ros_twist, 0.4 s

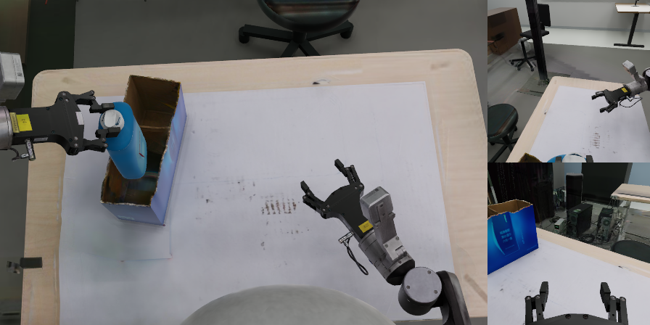R 407 -147 158, 85 48 -21, 49 -87 0, 69. L 448 196 381, 22 -85 -47, -97 -24 0, 32. Camera 110 16 1169, 32 -2 -95, -6 -100 0

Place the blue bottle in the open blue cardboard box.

right_twist: {linear: {x: 0.000, y: 0.000, z: 0.000}, angular: {x: 0.00, y: 0.00, z: 0.00}}
right_gripper: {position: 0.069}
left_twist: {linear: {x: -0.001, y: -0.001, z: -0.076}, angular: {x: 0.00, y: 0.00, z: 0.00}}
left_gripper: {position: 0.000}
